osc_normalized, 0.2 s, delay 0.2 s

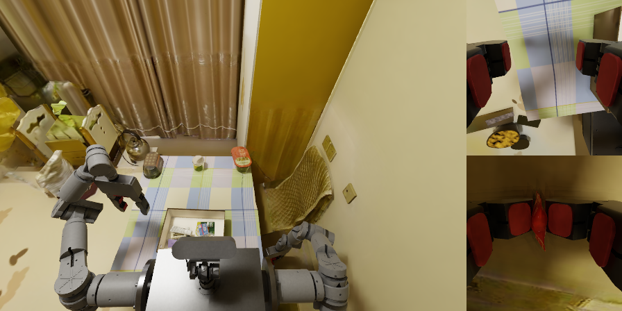R 310 -397 16, 1 0 -100, 26 -97 1, 2. L 400 429 668, -1 0 -100, -20 -98 0, 106. Camera -122 -49 1695, 66 -4 -75, -2 -100 3

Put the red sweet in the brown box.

[-0.002, 0.009, 0.037, 0.004, -0.011, -0.001, 1.00, 0.000, 0.000, 0.000, 0.000, 0.000, 0.000, -1.00]
